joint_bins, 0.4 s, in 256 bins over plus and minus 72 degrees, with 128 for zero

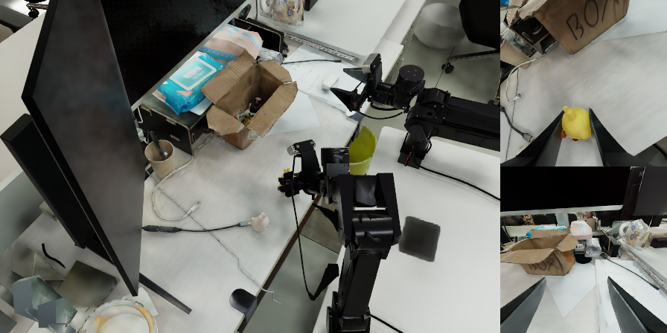R joints 4 2 0 -2 7 2, 250 -307 153, 100 -4 -9, -5 -100 -4, 87. L joints -63 100 45 8 -36 -7, 270 -4 48, 75 -22 -63, -51 -79 -33, 34. Camera 61 622 990, 27 -53 -81, -89 -46 0

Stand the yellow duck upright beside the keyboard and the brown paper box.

128 128 128 128 128 128 255 125 146 124 168 112 113 0
